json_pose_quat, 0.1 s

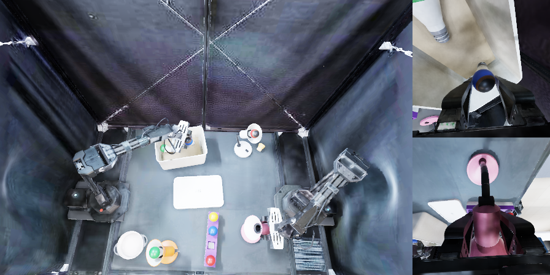R -127 -249 169, 2 38 -92, -100 2 -1, 34. L 286 76 146, 22 -32 -92, 91 -27 31, 39. Camera -219 6 1230, 44 -1 -90, 2 -100 3
{"right": {"position": [-0.127, -0.249, 0.169], "rotation": [0.144, -0.688, 0.699, 0.132], "gripper": 0.034}, "left": {"position": [0.286, 0.076, 0.146], "rotation": [0.198, 0.798, 0.569, -0.005], "gripper": 0.039}}

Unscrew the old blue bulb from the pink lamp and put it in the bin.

{"right": {"rotation": [0.144, -0.688, 0.698, 0.133], "gripper": 0.000}, "left": {"position": [0.283, 0.079, 0.140], "rotation": [0.193, 0.800, 0.568, -0.006], "gripper": 0.000}}
